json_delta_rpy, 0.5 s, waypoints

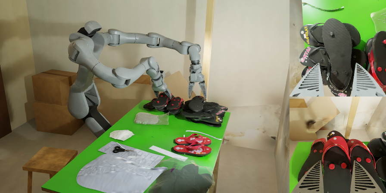R 406 285 119, 6 62 -79, 100 -7 2, 92. L 656 272 151, 13 0 -99, -99 3 -13, 103. Camera 965 -1667 859, -32 88 -34, 94 34 0

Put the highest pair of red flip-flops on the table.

{"right": {"position": {"x": -0.2, "y": 0.3, "z": -0.3}, "rotation": {"roll": 0.0, "pitch": -0.1, "yaw": 0.0}, "grip": 0.30}, "left": {"position": {"x": 0.5, "y": 0.2, "z": 0.1}, "rotation": {"roll": 0.0, "pitch": -0.1, "yaw": 0.0}, "grip": 0.87}}
